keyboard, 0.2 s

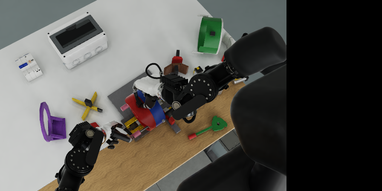R -10 992 434, -57 67 -47, -63 0 78, 14, tips -110 118 150, -123 159 165, -106 114 121, -122 112 104, -143 110 95. L -36 1075 350, 92 38 10, -34 64 69, 14, tips 48 118 186, 51 169 197, 52 125 145, 71 130 131, 93 133 126. Camera 1173, 0 91 42, 100 0 0

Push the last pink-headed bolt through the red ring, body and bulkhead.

R> s1 x14 L> d2 w1 x9
